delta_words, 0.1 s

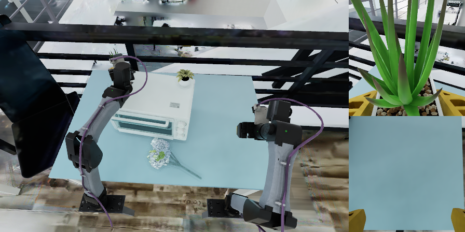R 333 665 342, 2 88 48, 100 0 -4, 79. L -260 626 667, -34 21 92, 94 -1 35, 51. Camera 979, 1 85 53, 100 -1 0

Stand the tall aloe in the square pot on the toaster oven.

R right 0 tipaway 0 close 1 L right 1 down 26 away 19 cw 3 tipleft 1 close 5
